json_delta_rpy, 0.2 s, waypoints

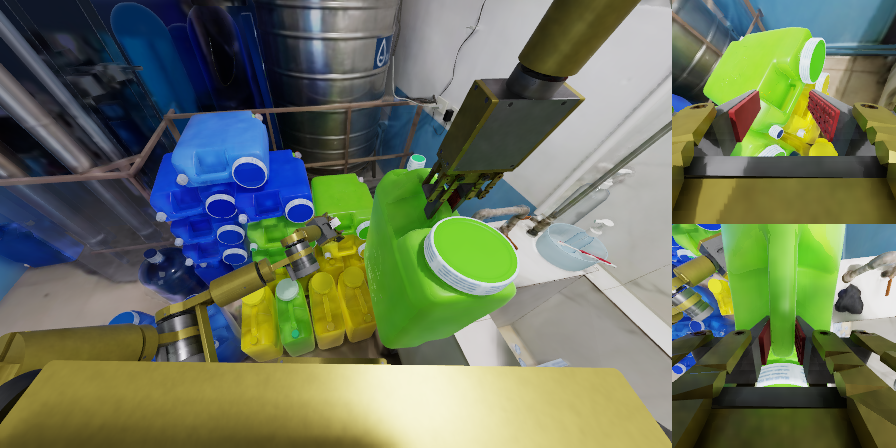R 332 -182 1174, 17 0 -98, 9 -100 1, 22. L 624 -7 784, 69 -32 -65, -68 -58 -44, 53. Base. Camera 62 3 1436, 66 -1 -75, 1 -100 2

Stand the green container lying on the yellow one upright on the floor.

{"right": {"grip": 0.00}, "left": {"position": {"x": 27.6, "y": 9.0, "z": -19.2}, "rotation": {"roll": 6.0, "pitch": -8.6, "yaw": -4.3}, "grip": 0.65}}
